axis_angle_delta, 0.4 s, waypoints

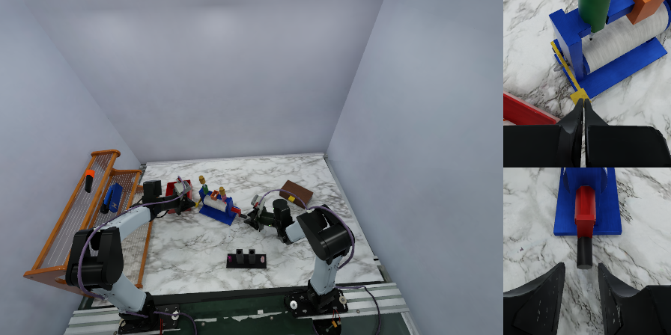R 335 -68 50, 45 86 -26, 88 -47 -2, 36. L 407 176 97, 46 -76 -46, -85 -52 2, 0. Camera -111 -68 879, 67 -4 -74, -8 -100 -2

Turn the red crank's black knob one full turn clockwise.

right position: 0.9 0.9 -0.2; rotation: 0.01 -0.38 -0.92 1.2; gripper: 3.6
left position: -0.1 0.3 -1.4; rotation: 0.34 0.78 0.53 2.2
